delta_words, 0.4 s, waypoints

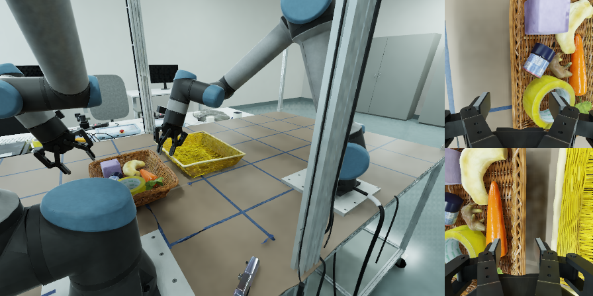R -217 319 754, -30 93 -21, 76 36 54, 40. L -444 296 593, 29 93 21, 76 -36 54, 67. Camera 440, 0 38 93, 100 0 0

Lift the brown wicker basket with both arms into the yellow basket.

R left 15 down 48 near 12 tipaway 0 close 1 L right 23 down 70 away 16 close 27
